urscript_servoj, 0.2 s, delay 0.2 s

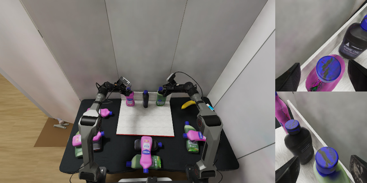R joints 3 118 -103 51 51 -72, 531 -142 233, 48 65 -59, 79 -61 -1, 65. L joints -8 123 -111 -41 50 59, 547 118 222, 48 -57 -66, -75 -66 2, 65. Camera -115 41 975, 65 0 -76, -2 -100 -2
servoj([0.0576, 2.0588, -1.8048, 0.8928, 0.8815, -1.2632]) # right
rq_move(88) # right
servoj([-0.1446, 2.1549, -1.9459, -0.7190, 0.8720, 1.0291]) # left
rq_move(89) # left

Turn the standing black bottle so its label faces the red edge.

servoj([0.0985, 1.8513, -1.6758, 0.6787, 0.9893, -1.3794]) # right
rq_move(0) # right
servoj([-0.1632, 2.1287, -2.0686, -0.7506, 1.0307, 1.1059]) # left
rq_move(87) # left
